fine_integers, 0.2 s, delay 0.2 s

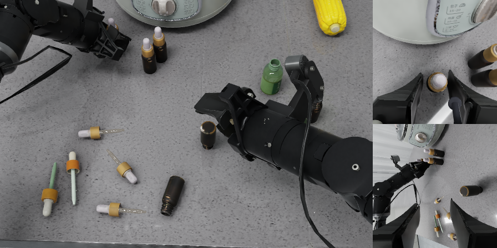R 356 -33 139, 61 62 -48, -18 -49 -86, 42. L 574 143 34, 45 -43 -78, -67 -74 1, 33. Camera 11 -15 690, 51 4 -86, 3 -100 -2
35569,-3267,13935,-20487,5945,-5978,4173,57370,14251,3384,25689,-9850,8894,3322

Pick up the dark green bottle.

36881,-6940,13819,-21461,4190,-10009,4290,56731,16095,9652,25754,-9892,10244,3385
